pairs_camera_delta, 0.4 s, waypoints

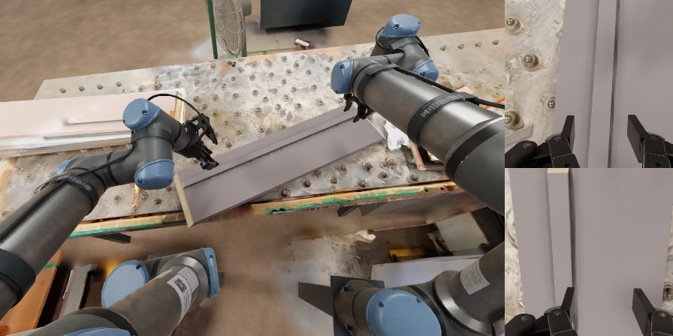R 371 -200 774, 3 46 89, 39 81 -43, 53. L -141 -33 727, 35 27 90, 49 76 -42, 50. Camera 766, -4 -46 -89

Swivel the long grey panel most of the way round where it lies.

R: position x=-87 y=+8 z=+51 rotation rx=-0.5 ry=-0.5 rz=-0.9 grip=-6 | L: position x=+16 y=+11 z=+21 rotation rx=-0.1 ry=+1.5 rz=+4.8 grip=-3
